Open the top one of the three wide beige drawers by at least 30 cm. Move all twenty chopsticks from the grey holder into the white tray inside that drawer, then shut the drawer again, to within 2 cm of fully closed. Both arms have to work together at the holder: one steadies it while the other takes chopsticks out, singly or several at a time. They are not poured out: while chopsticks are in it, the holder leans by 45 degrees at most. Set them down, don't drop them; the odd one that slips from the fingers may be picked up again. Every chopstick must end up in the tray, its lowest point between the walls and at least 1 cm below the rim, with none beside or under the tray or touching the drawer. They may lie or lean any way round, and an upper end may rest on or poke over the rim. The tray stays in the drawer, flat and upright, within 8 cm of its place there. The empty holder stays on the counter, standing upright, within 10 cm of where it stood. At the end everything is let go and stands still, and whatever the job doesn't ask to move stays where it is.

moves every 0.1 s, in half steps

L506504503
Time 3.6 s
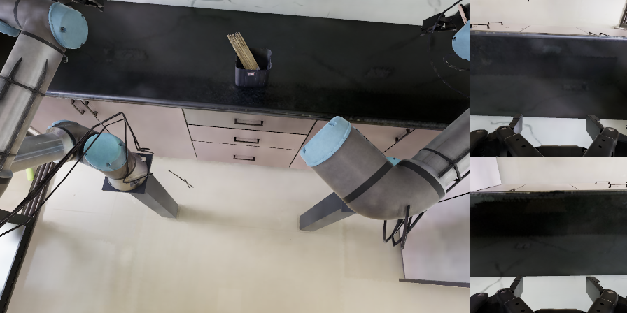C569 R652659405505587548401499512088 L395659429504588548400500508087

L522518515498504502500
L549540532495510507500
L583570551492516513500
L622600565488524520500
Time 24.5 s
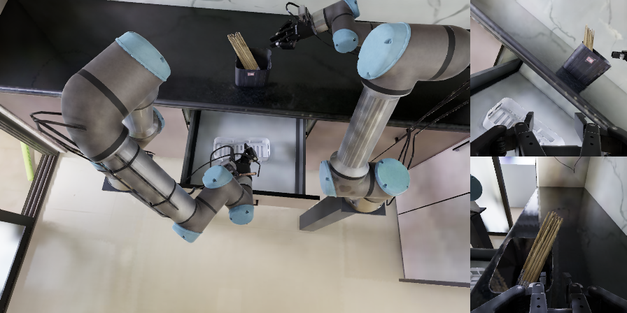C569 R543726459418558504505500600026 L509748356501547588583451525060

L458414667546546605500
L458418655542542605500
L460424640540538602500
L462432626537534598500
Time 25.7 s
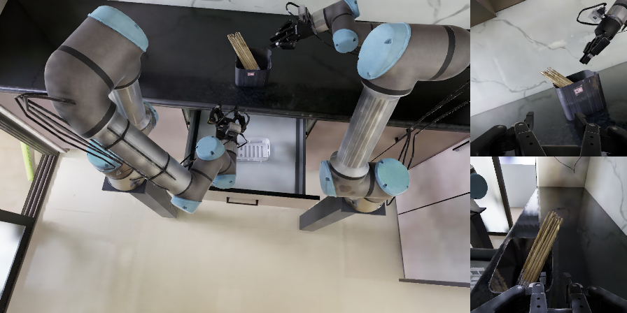C569 R543725459418558504505500600026 L499729390505516599593536490060

L497498506
L499500504
hold
hold
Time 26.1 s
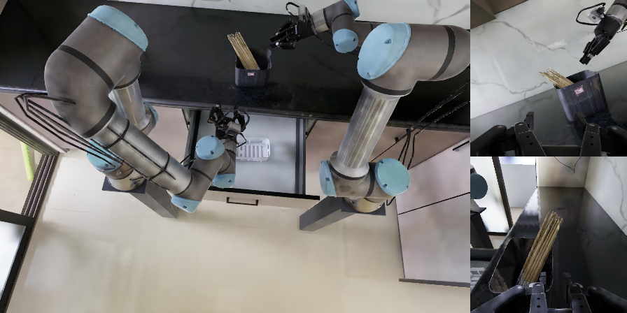C569 R543725459418558504505500600026 L499729391505515599592538490060

hold
L500498502500500502500
L504492514503504510500
L510480529509506521500
L519468550513512537500
L526456571519516552500
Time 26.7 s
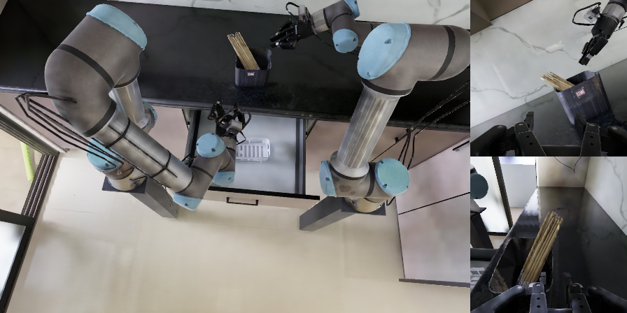C569 R543725459418558504505500600026 L499727395506512599588546489060

L534446588523520568500
L538440604527522581500
L540438618531524595500
L541440626532526607500
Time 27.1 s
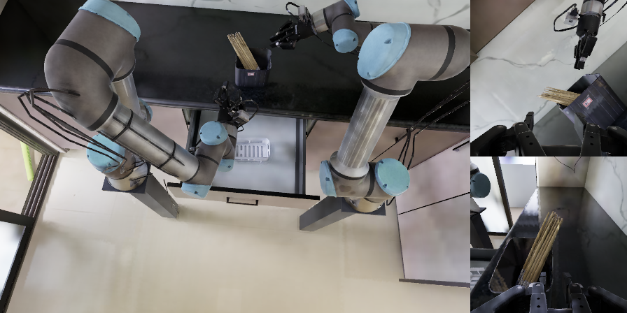C569 R543725459418558504505500600026 L504720407512504599568572488060

L538448632531528615500
L534460635530528623500
L528474635529530627500
L520488633527530630500
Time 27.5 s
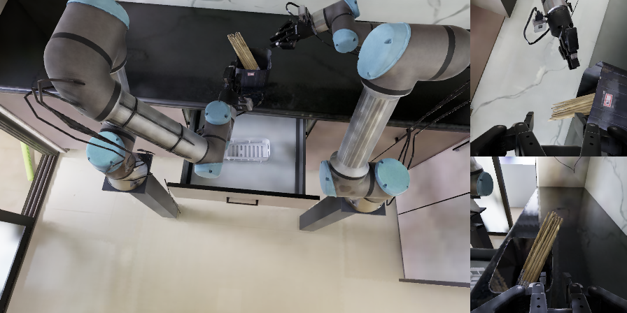C569 R543725459418558504505500600026 L507715421522500598530595493060

L509502628523530630500
L500512619521532626500
L488524608516532621500
L480532595513532611500
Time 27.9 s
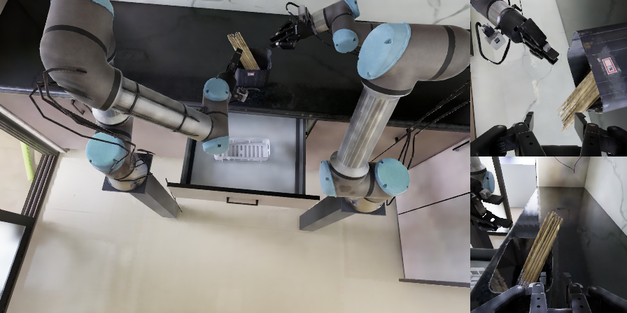C569 R543725459418558504505500600026 L508715436533505594476597503060

L473536582509530602500
L469538569506528588500
L469534555504526574500
L473530542502522558500
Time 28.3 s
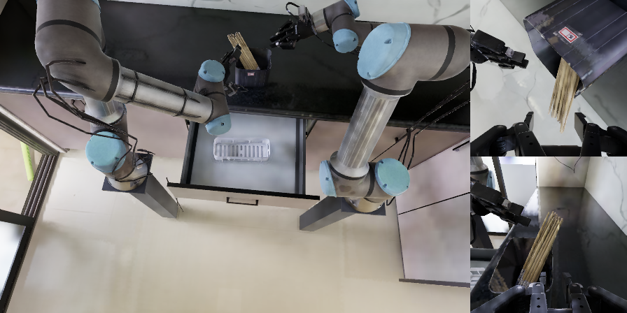C569 R543725459418558504505500600026 L505720446540519590437577512060

L480522529502516542500
L486512518501510526500
L493506509500506514500
L497502504501502506500
